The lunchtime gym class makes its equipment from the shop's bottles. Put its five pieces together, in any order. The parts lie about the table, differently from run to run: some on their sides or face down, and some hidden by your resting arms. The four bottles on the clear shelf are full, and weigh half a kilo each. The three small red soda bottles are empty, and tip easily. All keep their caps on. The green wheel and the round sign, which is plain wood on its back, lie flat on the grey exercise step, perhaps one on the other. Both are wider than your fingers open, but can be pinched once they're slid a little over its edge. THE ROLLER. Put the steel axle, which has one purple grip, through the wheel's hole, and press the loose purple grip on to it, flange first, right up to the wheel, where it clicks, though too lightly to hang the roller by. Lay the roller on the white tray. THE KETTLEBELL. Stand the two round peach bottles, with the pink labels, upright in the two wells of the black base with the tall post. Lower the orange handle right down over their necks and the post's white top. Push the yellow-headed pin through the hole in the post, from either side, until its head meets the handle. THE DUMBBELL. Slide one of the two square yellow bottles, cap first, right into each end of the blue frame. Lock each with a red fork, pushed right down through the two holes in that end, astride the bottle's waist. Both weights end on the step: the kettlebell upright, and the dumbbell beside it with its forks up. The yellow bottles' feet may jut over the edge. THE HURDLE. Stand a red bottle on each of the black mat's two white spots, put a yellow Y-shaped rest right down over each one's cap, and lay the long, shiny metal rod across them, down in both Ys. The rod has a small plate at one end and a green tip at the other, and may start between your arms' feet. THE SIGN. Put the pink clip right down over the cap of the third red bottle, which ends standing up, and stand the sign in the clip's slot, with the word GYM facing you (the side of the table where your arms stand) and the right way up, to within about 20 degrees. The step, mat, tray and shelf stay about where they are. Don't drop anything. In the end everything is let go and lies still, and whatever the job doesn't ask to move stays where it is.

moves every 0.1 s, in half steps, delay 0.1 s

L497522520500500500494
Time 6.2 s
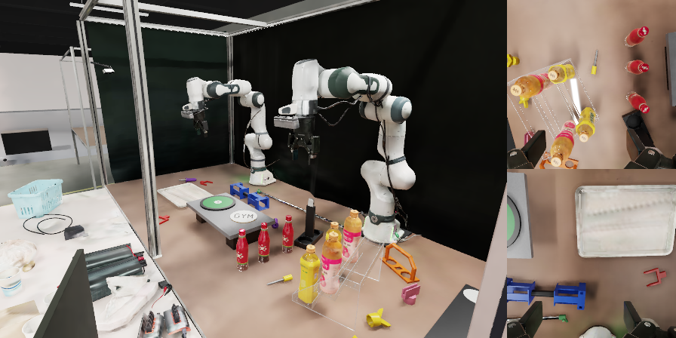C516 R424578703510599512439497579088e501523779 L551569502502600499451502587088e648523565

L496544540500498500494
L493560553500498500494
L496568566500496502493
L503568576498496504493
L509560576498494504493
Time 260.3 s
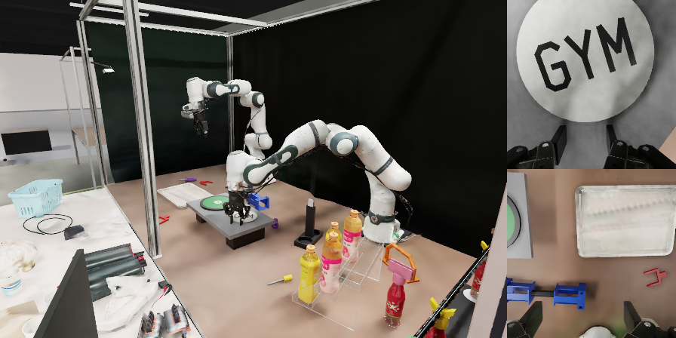C516 R424578703510599512439497579088e501523779 L485662566499600500593501463048e600556566

L500506502
L500506502
L500502502
L500498502
L502498506
L503498510
L505498514
L507498518
L507498522
L510498525
L512498529
L514498533
L514498537
L517498541
L519498543
L521498545
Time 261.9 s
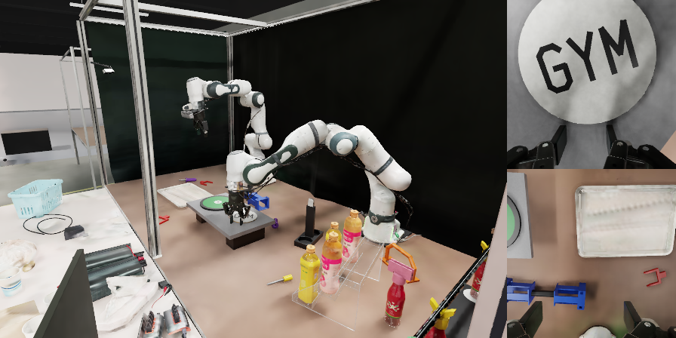C516 R424578703510599512439497579088e501523779 L485662567499600500593500463048e600556566

L523498543
L525498543
L525498543
L527498544
L529498544
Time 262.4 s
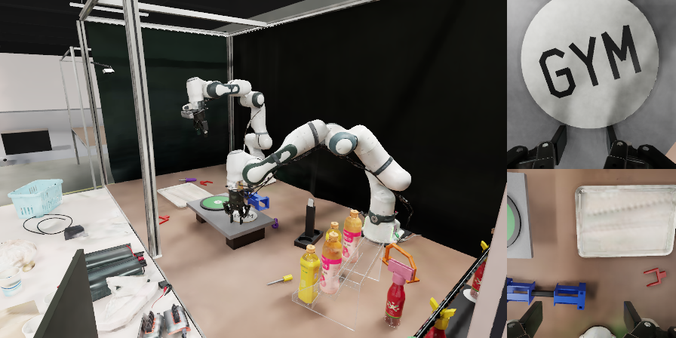C516 R424578703510599512439497579088e501523779 L485662569499600499593500463048e600556567

L531498546
L533498546
L535498548
L535498548
L537498548
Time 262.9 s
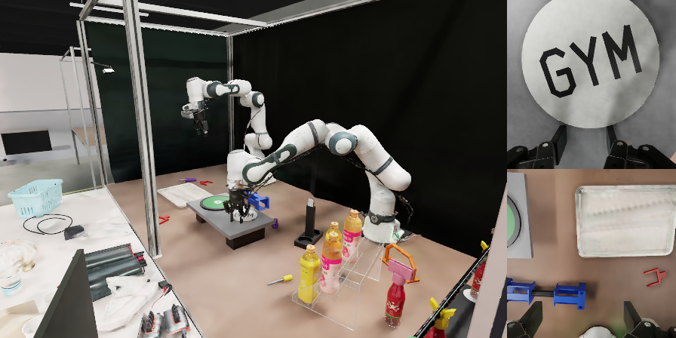C516 R424578703510599512439497579088e501523779 L485662571499600499593501463048e600556568

L537498548
L539498548
L539498548
L541498548
L541498548
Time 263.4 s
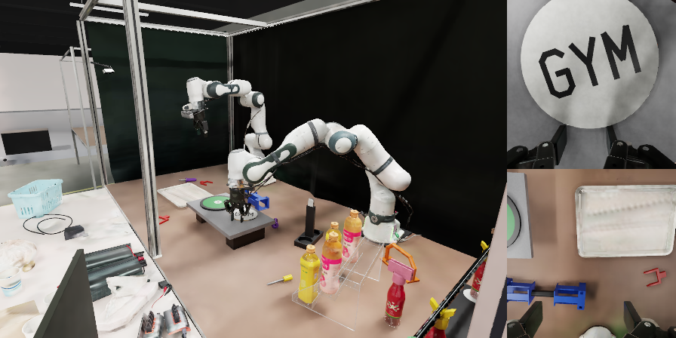C516 R424578703510599512439497579088e501523779 L486662574499600499593501463048e600555569

L541498546
L541498546
L541498546
L543498547
L543498547
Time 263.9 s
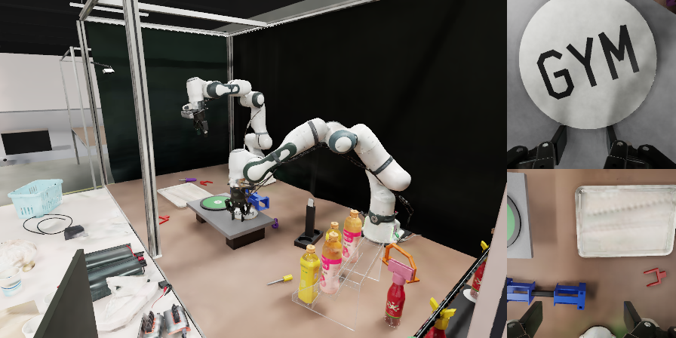C516 R424578703510599512439497579088e501523779 L486662576499600499593501463048e600555569

L543498547
L543498547
L543498545
L543498545
L543498545
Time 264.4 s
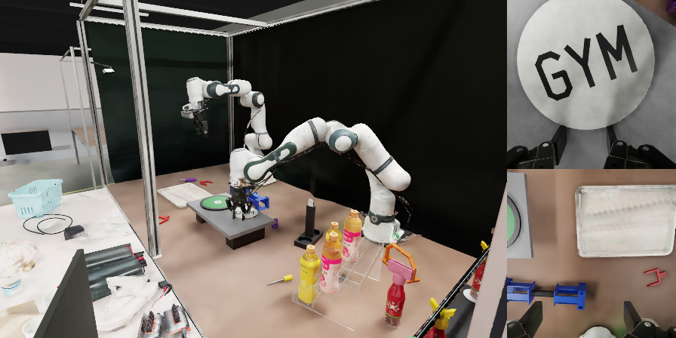C516 R424578703510599512439497579088e501523779 L487662579499600499593501463048e601554570

L543498547
L543498547
L543498547
L500500500500500500500
hold
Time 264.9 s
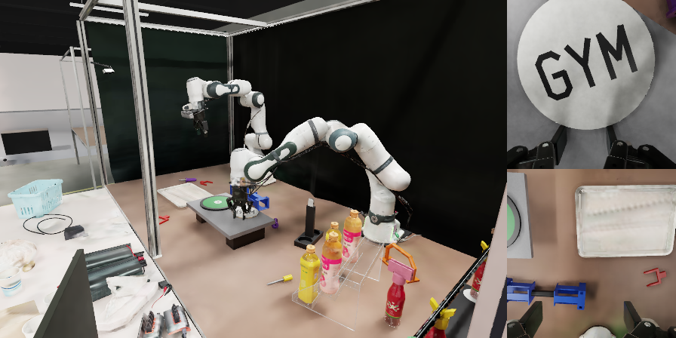C516 R424578703510599512439497579088e501523779 L488662581499600499593501463048e601553571

hold
hold
hold
hold
Le500500500
Le500500500
Le500500500
Le500500500
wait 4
L492460498500512500500
L484420497502526498500
L478390497502536498500
L476370501504542496500
L478388505504532496500
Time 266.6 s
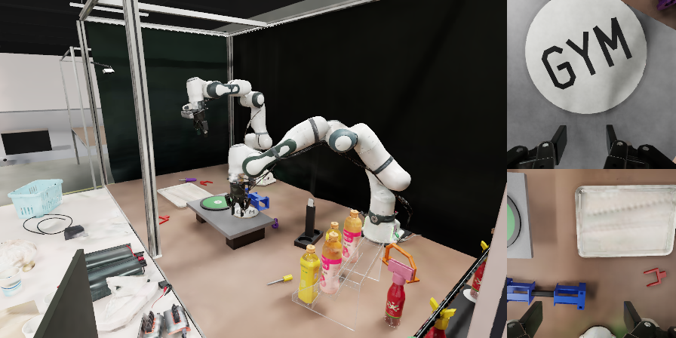C516 R424578703510599512439497579088e501523779 L485654579499600498589501454048e601553570

L482414507504524496500
L491448513504516498500
L495472516504512498500
L501484518504510498500
L503486516504508498500
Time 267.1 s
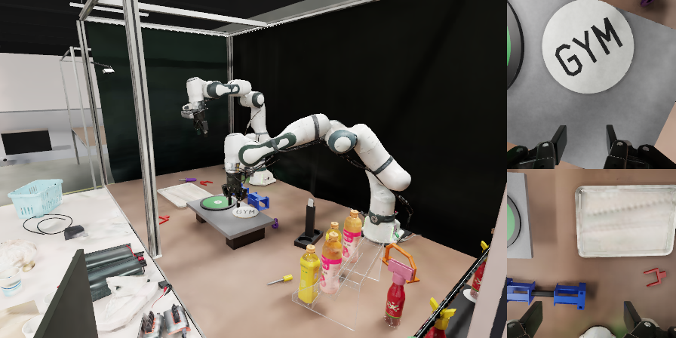C516 R424578703510599512439497579088e501523779 L482643577499600499584500446048e601554570

L505482516504508498500
L505478516504508498500
L505476516504508498500
L507476516504508498500
L507476516504508498500
L507476516504508498500
L507476516504508498500
L507476516504508498500
L507476516504508498500
L507498520504508498500
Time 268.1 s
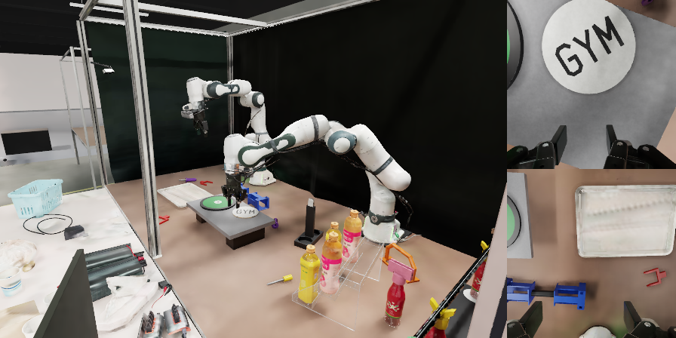C516 R424578703510599512439497579088e501523779 L481644578499600499584500445048e600555570

L507522520502508498500
L507546518502508498500
L507562516502508498500
L505566514500508500500
L503560514500508502500
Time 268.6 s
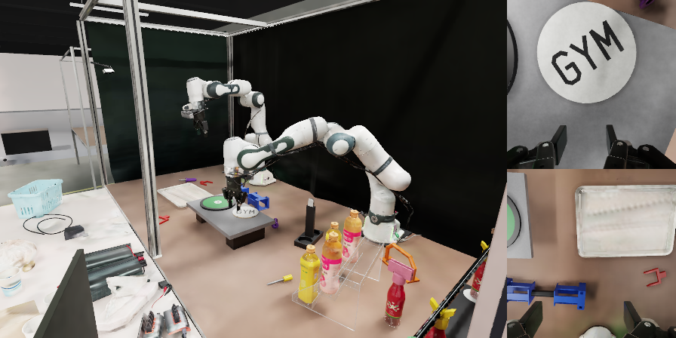C516 R424578703510599512439497579088e501523779 L482650580502600501582499442048e599557570

L503548514500506504500
L503526512498506504500
L504516508
L504510506
L504512506
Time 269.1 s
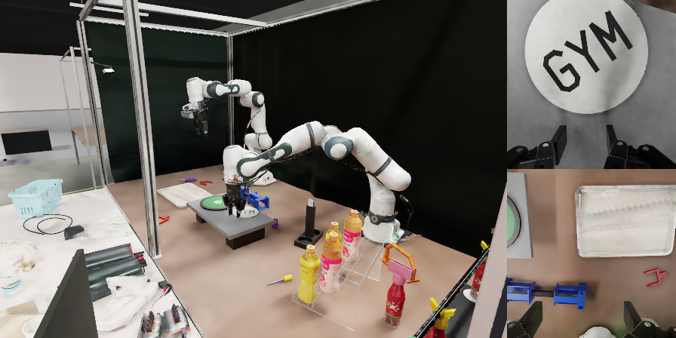C516 R424578703510599512439497579088e501523779 L482658581502600501581499441048e597560569

L504516506
L504514506
L504516506
L504516506
L506512506
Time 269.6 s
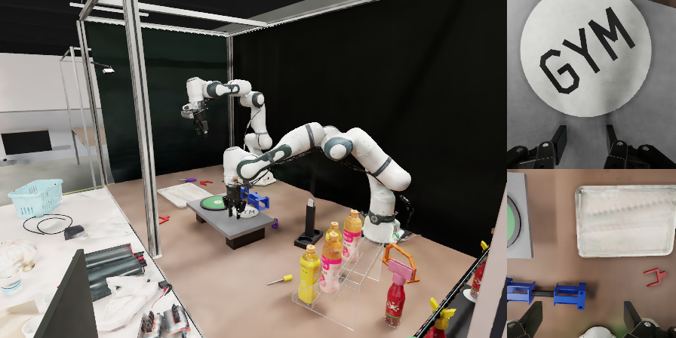C516 R424578703510599512439497579088e501523779 L482660581502600501580499440048e596561569

L506510506
L506510504
L504508504
L506508504
L506508504
L506508504
L506508504
L506508504
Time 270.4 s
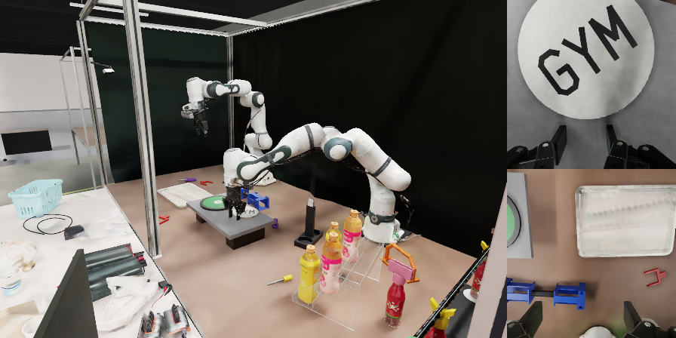C516 R424578703510599512439497579088e501523779 L482662581501600501580500440048e596561569

L508506504
L510506503
L512506503
L512506503
L512506503
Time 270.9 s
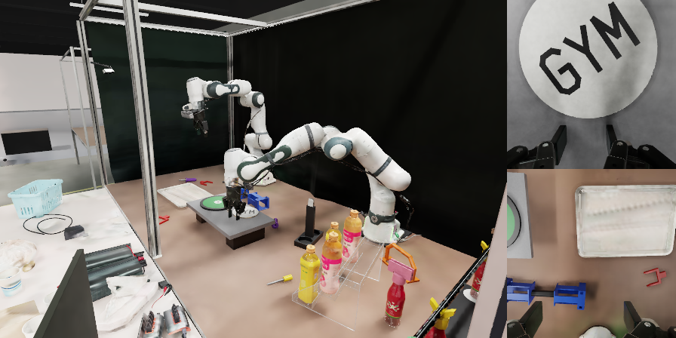C516 R424578703510599512439497579088e501523779 L481662581500600500580501440048e596561569

L512506503
L512506503
L512502503
L512498503
L512498505
L514498507
L517498509
L519498511
L521498515
L521498517
L523498517
L523498517
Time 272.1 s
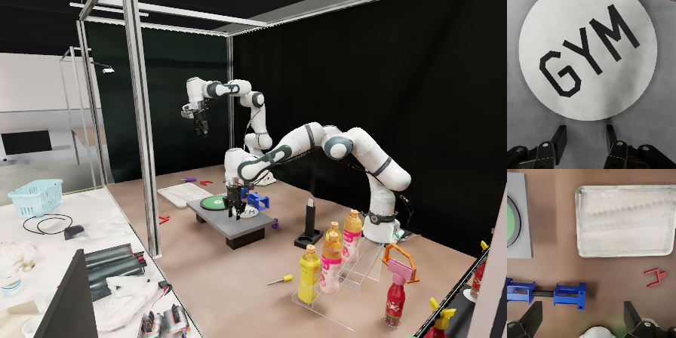C516 R424578703510599512439497579088e501523779 L481662582499600500579501439048e597560570

L523498517
L523498517
L525498517
L525498519
L525498519
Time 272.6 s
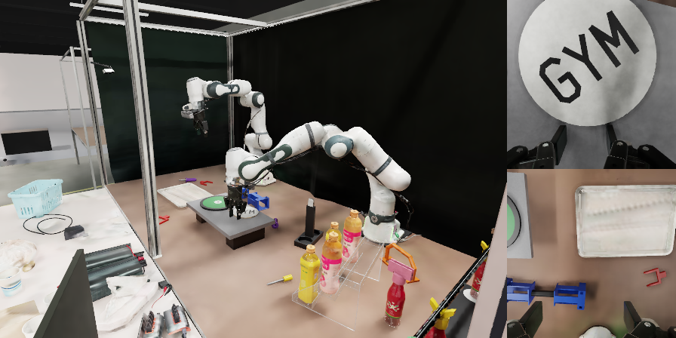C516 R424578703510599512439497579088e501523779 L482662583499600500579501438048e597559570

L525498519502494496500
L525498519502494496500
L525498521502494498500
L525498521502494498500
L527498522502494498500
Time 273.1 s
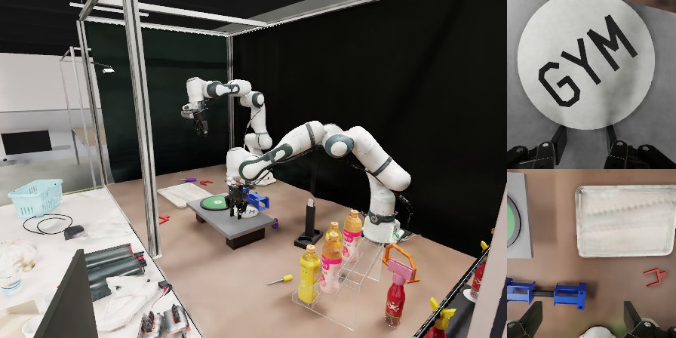C516 R424578703510599512439497579088e501523779 L483662584499600500578501437048e598558570

L527498522502492496500
L527498522502492496500
L527498522502492496500
L527498522502492496500
L528498524502492496500
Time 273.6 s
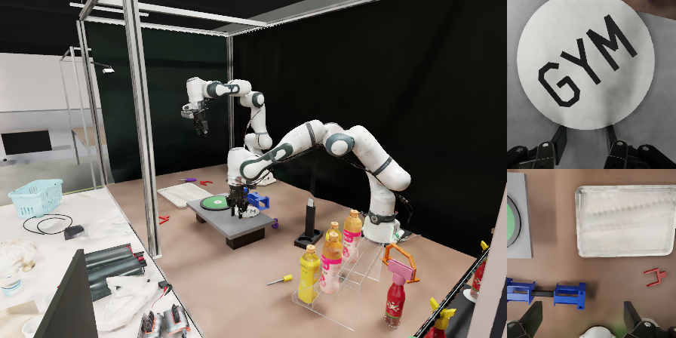C516 R424578703510599512439497579088e501523779 L484662585499600499578501437048e599557571

L526498524502492496500
L526498524502492498500
L525498522502492498500
L527498522502492498500
L527498522502492496500
